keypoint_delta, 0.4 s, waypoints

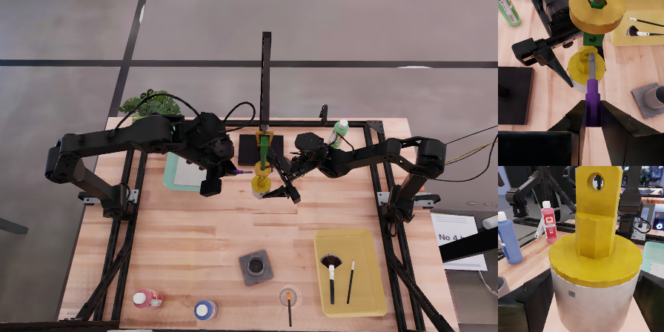R 27 846 328, -88 18 -43, -44 2 90, 58. L -53 738 332, 62 79 -4, -4 -2 -100, 12. Camera 1025, -1 90 43, 100 1 0

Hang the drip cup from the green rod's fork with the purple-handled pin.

R500492498494500511506500489 L500500500500500512500500488
